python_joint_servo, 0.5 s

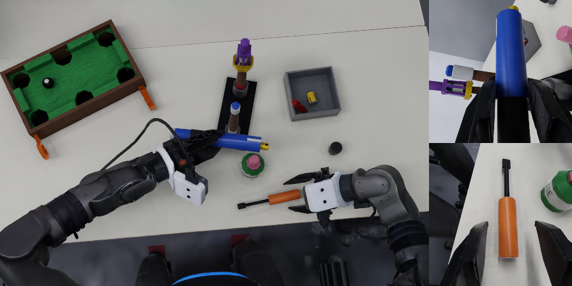R joints -11 -63 21 13 21 -30 70, 206 -164 34, 5 78 -62, 97 11 22, 39. L joints -63 57 -77 -7 2 -14 5, 302 -30 131, 38 -90 -22, -41 5 -91, 28. Camera 75 -3 946, 26 -3 -96, -10 -100 0
right.servo_j([-0.187, -1.100, 0.366, 0.222, 0.359, -0.531, 1.227])
right.gripper.move(0.039)
left.servo_j([-1.104, 1.003, -1.352, -0.121, 0.036, -0.245, 0.092])
left.gripper.move(0.028)

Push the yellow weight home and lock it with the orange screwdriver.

right.servo_j([-0.209, -1.022, 0.422, 0.199, 0.261, -0.472, 1.147])
right.gripper.move(0.000)
left.gripper.move(0.000)
